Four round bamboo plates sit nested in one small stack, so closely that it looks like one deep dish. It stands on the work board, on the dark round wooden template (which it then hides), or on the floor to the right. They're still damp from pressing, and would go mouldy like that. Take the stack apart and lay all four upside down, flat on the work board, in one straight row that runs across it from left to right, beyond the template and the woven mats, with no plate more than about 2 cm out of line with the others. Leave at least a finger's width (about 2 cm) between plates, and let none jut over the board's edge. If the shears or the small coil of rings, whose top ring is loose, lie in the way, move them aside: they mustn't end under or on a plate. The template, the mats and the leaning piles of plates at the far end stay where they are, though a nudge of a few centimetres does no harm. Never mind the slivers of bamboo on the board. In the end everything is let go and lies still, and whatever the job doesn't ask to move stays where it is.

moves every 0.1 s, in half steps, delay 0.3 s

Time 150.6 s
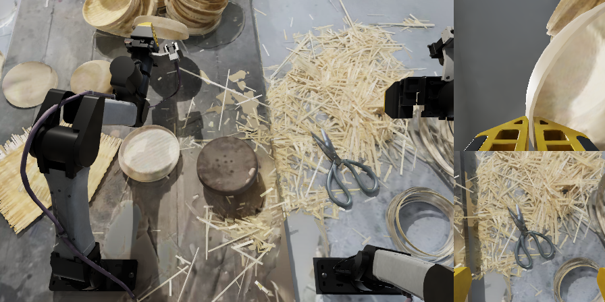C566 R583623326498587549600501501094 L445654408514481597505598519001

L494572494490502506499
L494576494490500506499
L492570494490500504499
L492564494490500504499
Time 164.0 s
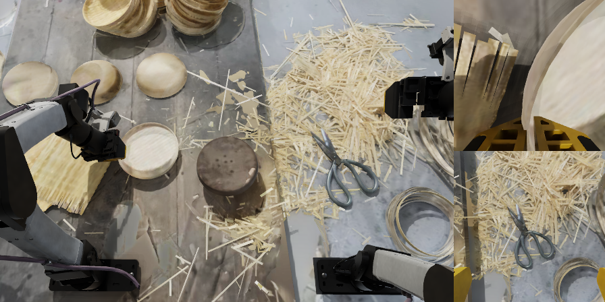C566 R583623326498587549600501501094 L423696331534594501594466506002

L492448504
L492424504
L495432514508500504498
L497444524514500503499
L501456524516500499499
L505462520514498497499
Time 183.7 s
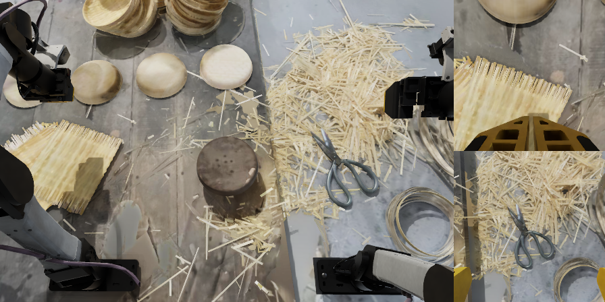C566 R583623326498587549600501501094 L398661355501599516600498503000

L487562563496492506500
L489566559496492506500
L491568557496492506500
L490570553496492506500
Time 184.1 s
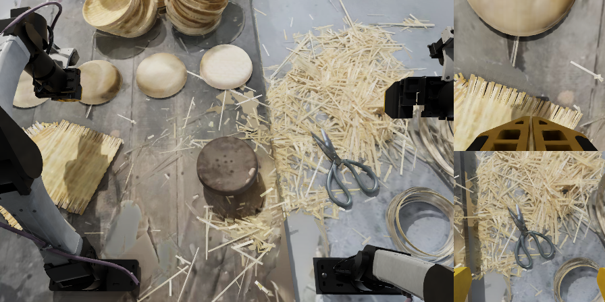C566 R583623326498587549600501501094 L396673363502599510600498506000

L492566542498494506500
L495562530502494506500
L499550522504496506500
L502552506
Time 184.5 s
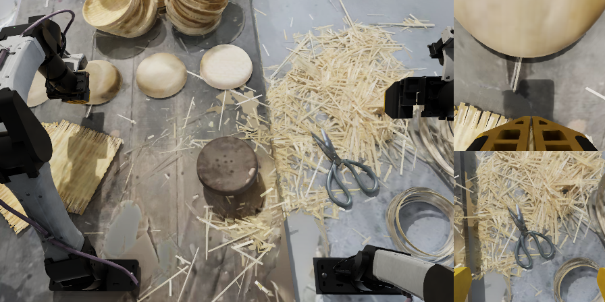C566 R583623326498587549600501501094 L395687369501600506600499508000

L504548498494496502500
L504542498494496502500
L502532502496496504500
L502526502496496504500
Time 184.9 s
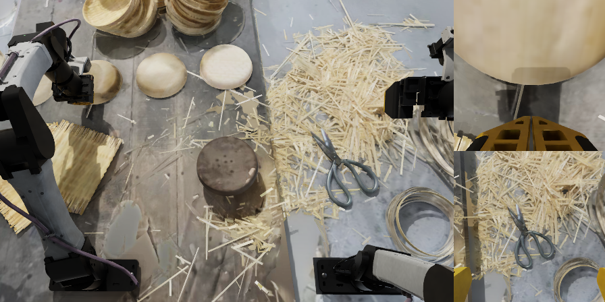C566 R583623326498587549600501501094 L394692370500600508600499508000

L502522510496496504500
L501522518496496504500
L501518526
L500508536
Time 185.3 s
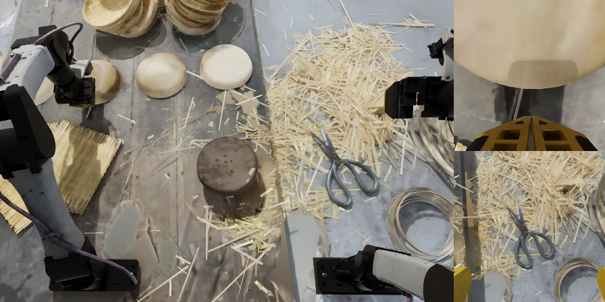C566 R583623326498587549600501501094 L394693370500600508600499508000

L500500538
L498500540
L499502528
L499504520
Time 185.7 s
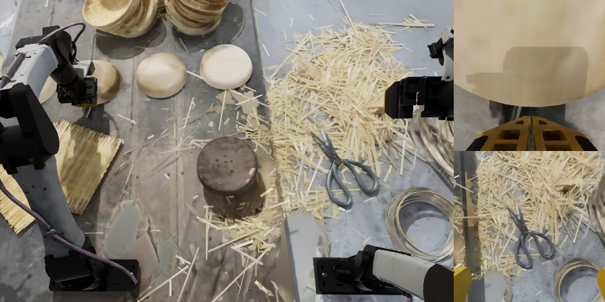C566 R583623326498587549600501501094 L394695374501600507600499508000

L501504514
L501502514
L502490510
L502476506
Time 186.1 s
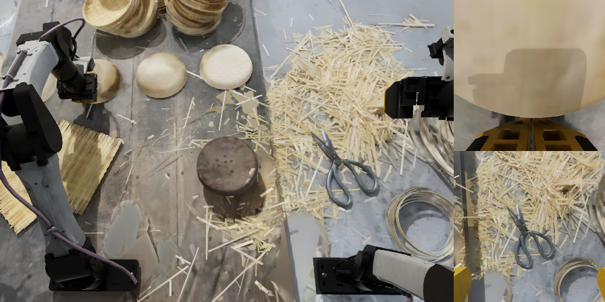C566 R583623326498587549600501501094 L394695375500600507600499508000

L502450506
L500428508
L499438516508498504500
L499464516508498504500
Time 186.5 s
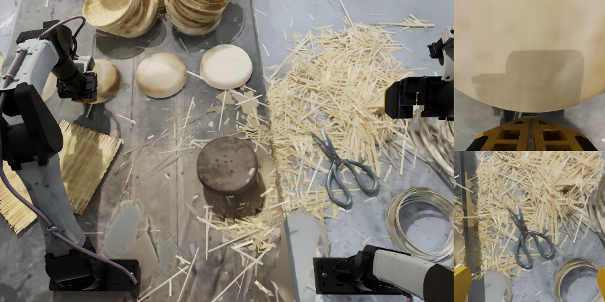C566 R583623326498587549600501501094 L394691374500600504600499509000

L498482510504498504500
L498482510
L499484512506498504500
L500488510
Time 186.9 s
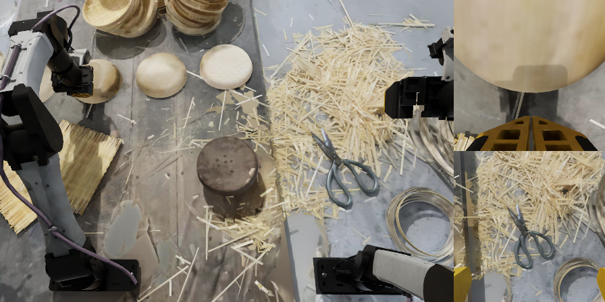C566 R583623326498587549600501501094 L394687375500600505600499509000

L500490504
L500490504
L500490504
L500490504
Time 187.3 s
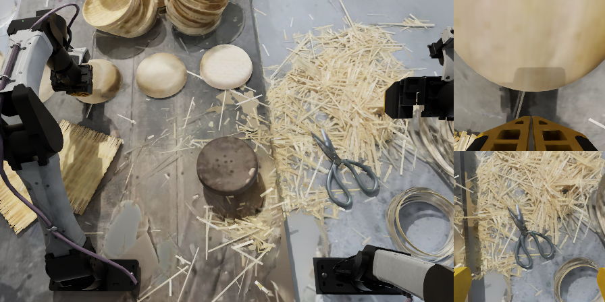C566 R583623326498587549600501501094 L394686375499600506600500509000

L500492502
L500494502
L500494500
L500494502
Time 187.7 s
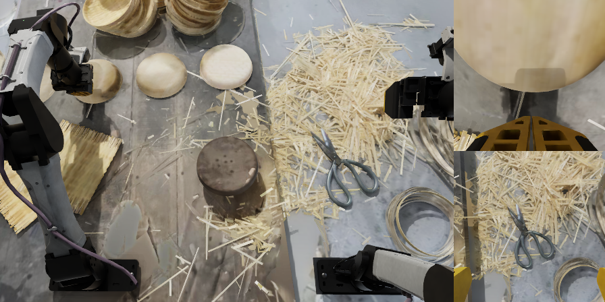C566 R583623326498587549600501501094 L394686376499600506600501510000

L500494500
L500494500
L500494500
L500494500
L500494500
L500496500
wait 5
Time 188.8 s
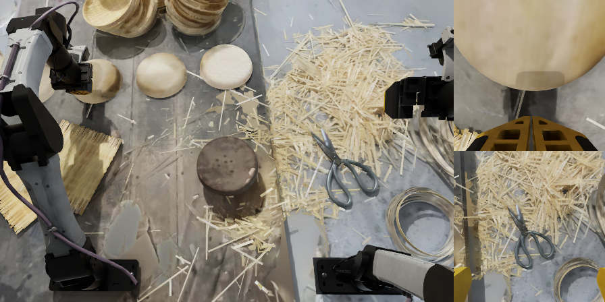C566 R583623326498587549600501501094 L394685376498600508600501510000

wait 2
L500526496
L500548492
L501556486
L501552484494500498500
L502536490
L500528494
L498518504
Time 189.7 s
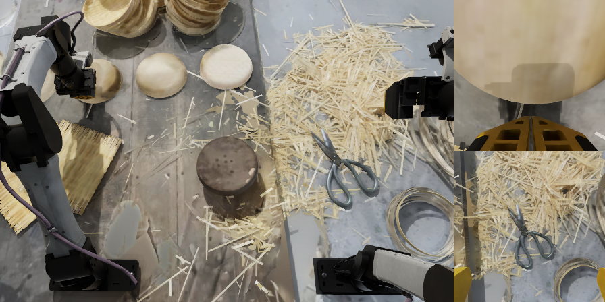C566 R583623326498587549600501501094 L394692376498600508600501510000

L499514514
L497512522
L497520526
L499536512492500498500
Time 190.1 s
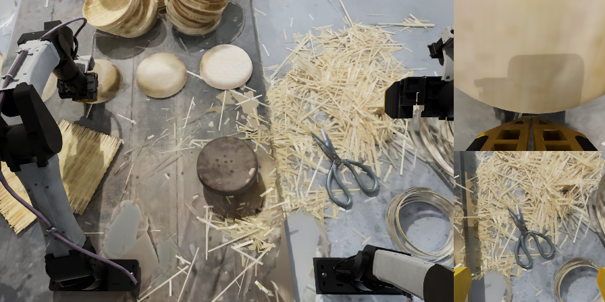C566 R583623326498587549600501501094 L394692377498599510600501510000

L502544500488500499500
L502542496488500499500
L502536498490500498500
L502522496492500498500
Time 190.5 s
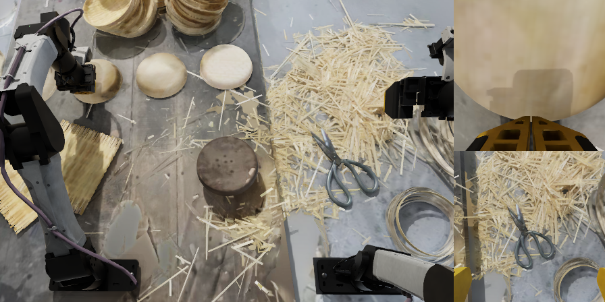C566 R583623326498587549600501501094 L393691380498599511600501510000

L502508492492500498500
L504480490492500498500
L502452492
L500464502
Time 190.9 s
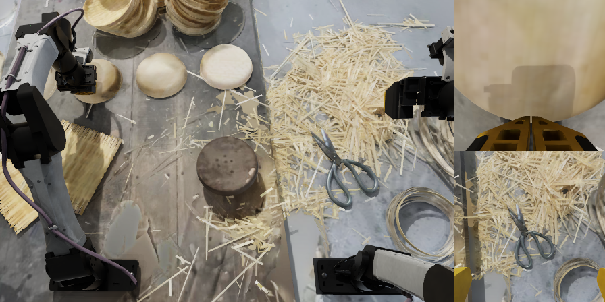C566 R583623326498587549600501501094 L394691379498600509600501510000

L498490504
L500508500
L500512498
L500512498
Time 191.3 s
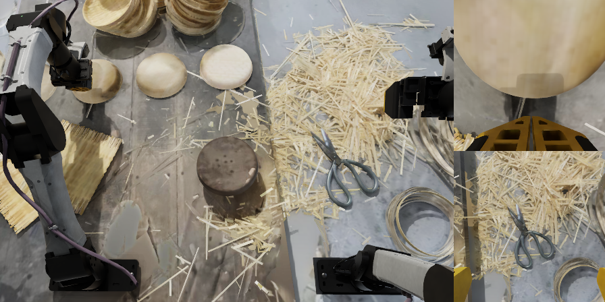C566 R583623326498587549600501501094 L394684379498600509600501510000

L500512498
L500510500
L500512500
L500512498
L500510498
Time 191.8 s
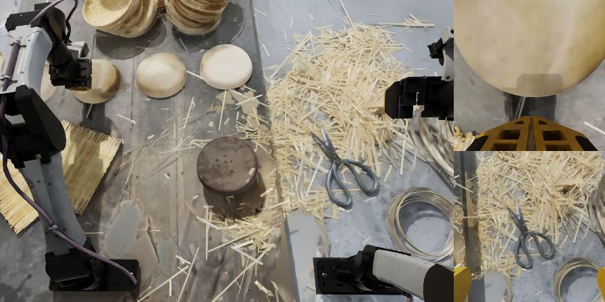C566 R583623326498587549600501501094 L394684379498600508600501510000

L500504500
hold
hold
hold
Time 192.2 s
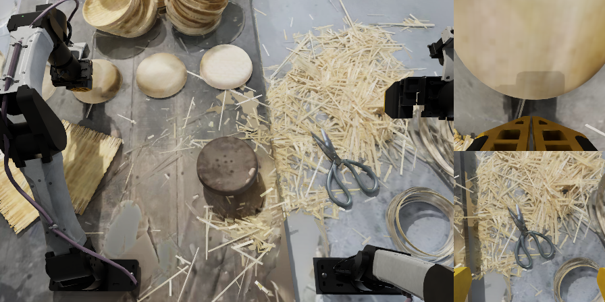C566 R583623326498587549600501501094 L394685378498600507600501510000

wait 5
L503472486504502500500
L507446472508504500500
L510416451510504500514
L510380451520506501513
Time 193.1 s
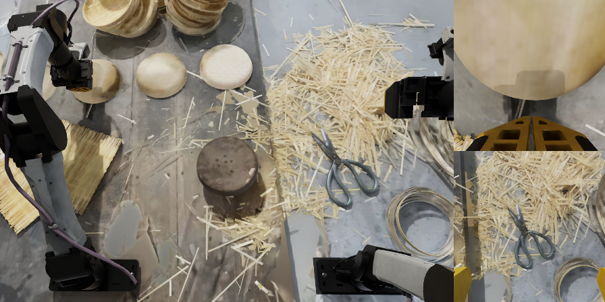C566 R583623326498587549600501501094 L394686377499600505600501510000

L511364445524508501524
L515368437524508501515
L519382427522508499523
L520390421520508497516
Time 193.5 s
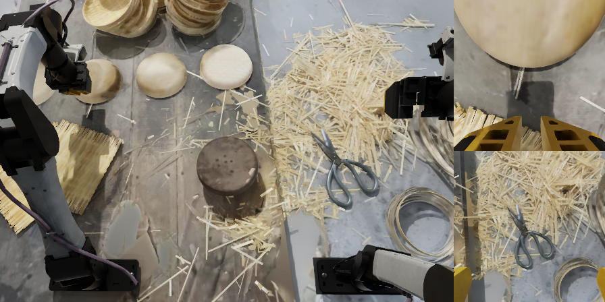C566 R583623326498587549600501501094 L396674370498600509600501509021

L522394415520510497523
L526394409522510499516
L525398401522510499524
L525402397522508499516
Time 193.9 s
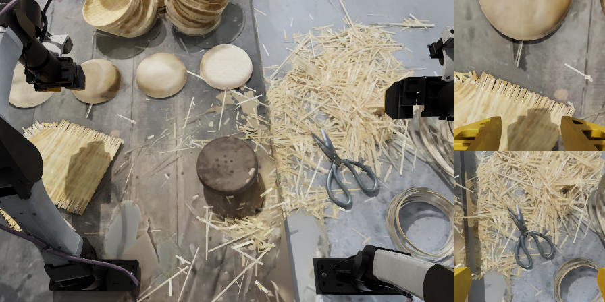C566 R583623326498587549600501501094 L399654357498598521600501505055

L527408395524508499523
L525414393524508499516
L527420391526508499511
L527424389528508501500
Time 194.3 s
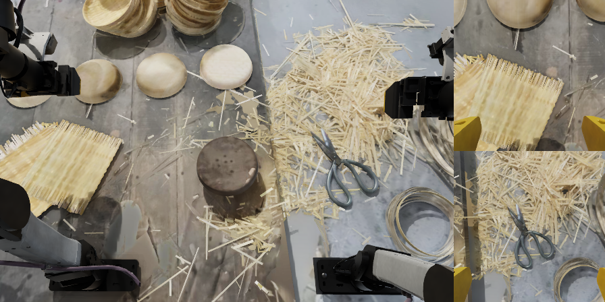C566 R583623326498587549600501501094 L403637342497594533600502503087

L518454423518506499500
L510482457508506498500
L503508484
L502516490
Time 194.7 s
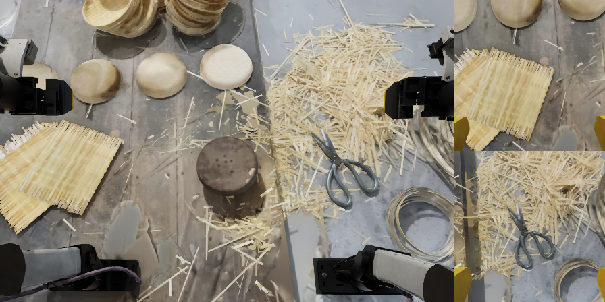C566 R583623326498587549600501501094 L406624328497589546600503501093

L502514492
L502514492
L502510492
L502506494
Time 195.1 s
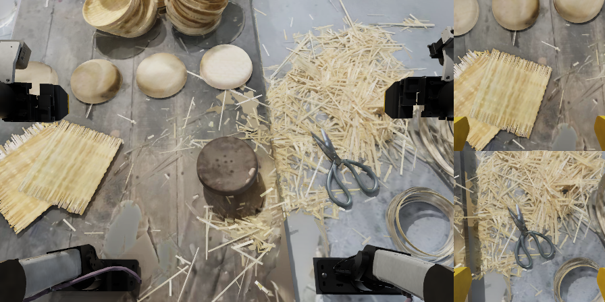C566 R583623326498587549600501501094 L406624327498589546600502500093

L502500496
L502496496
L500494496
L500494498
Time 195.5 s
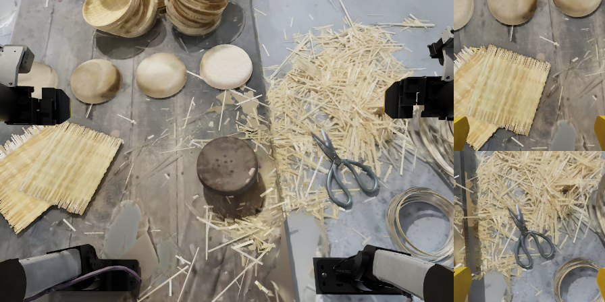C566 R583623326498587549600501501094 L406626327500590544600501498093

L500496498
hold
hold
hold
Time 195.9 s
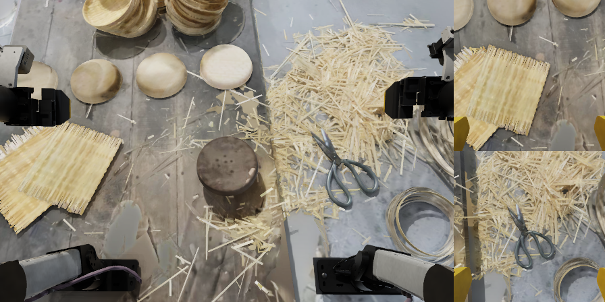C566 R583623326498587549600501501094 L407626326500589545600501498093

hold
hold
hold
hold
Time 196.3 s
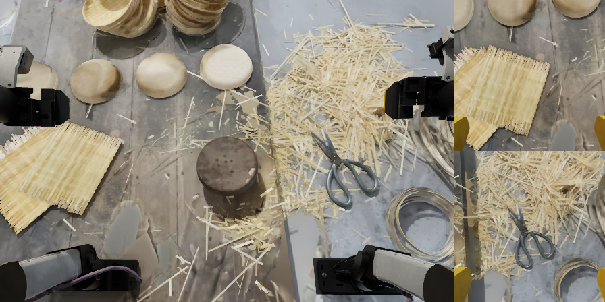C566 R583623326498587549600501501094 L407625326500589545600501498093

hold
hold
hold
hold
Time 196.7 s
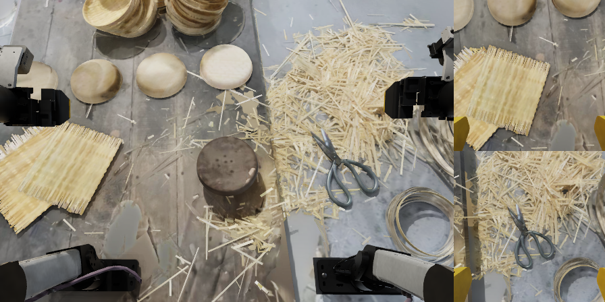C566 R583623326498587549600501501094 L407625326500589545600501498093

hold
hold
hold
hold
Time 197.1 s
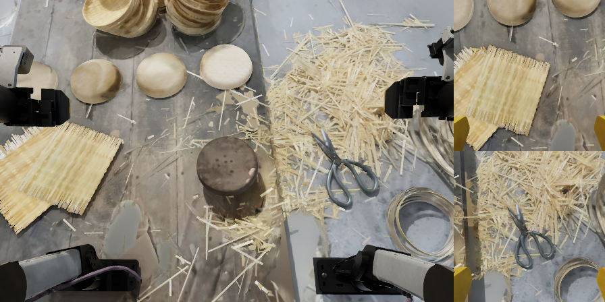C566 R583623326498587549600501501094 L407625326500589545600501498093

done
